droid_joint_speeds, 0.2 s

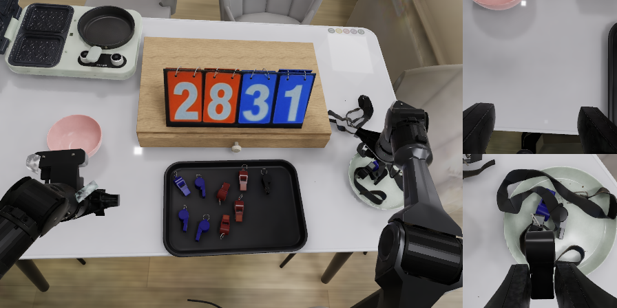R joints -17 97 -79 -15 58 28, 364 -454 149, 20 -30 -93, -64 -76 11, 16. L joints -29 69 -56 11 58 -33, 252 194 205, 42 -1 -91, -2 -100 0, 59. Camera -9 -8 869, 47 -11 -88, -6 -99 10

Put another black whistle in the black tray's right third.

[0.00, 0.00, 0.00, 0.00, 0.00, 0.00, 1.00, 0.03, 0.00, 0.01, -0.03, -0.02, 0.06, 0.29]
